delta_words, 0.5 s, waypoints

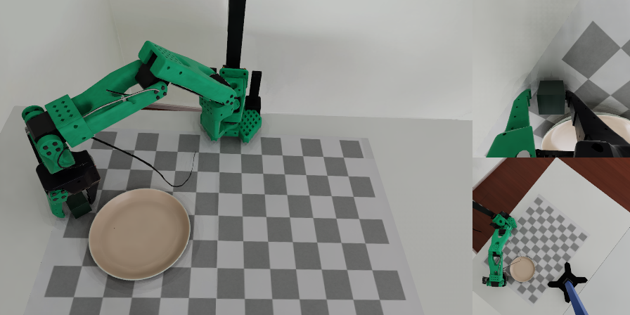R -199 457 252, 0 100 0, 81 0 58, 36. Camera 469, 5 79 61, 100 -7 0

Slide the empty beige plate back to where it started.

R right 4 up 21 away 1 tipaway 0 open 5
